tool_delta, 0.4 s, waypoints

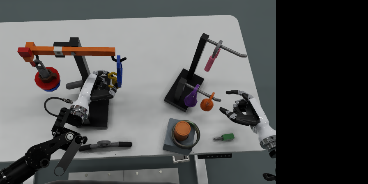R 266 728 321, -83 -29 48, 46 14 88, 58, tips -68 104 189, -73 182 204, -73 119 151, -92 124 140, -112 128 130. L -73 754 406, 92 0 39, -39 0 92, 15, tips 49 118 185, 52 170 194, 53 127 144, 74 131 135, 95 135 126. Camera 894, 0 90 44, 100 0 0

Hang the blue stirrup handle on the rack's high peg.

R542489540517489488506t500500500i500500500 L495495480500500500485i500500500
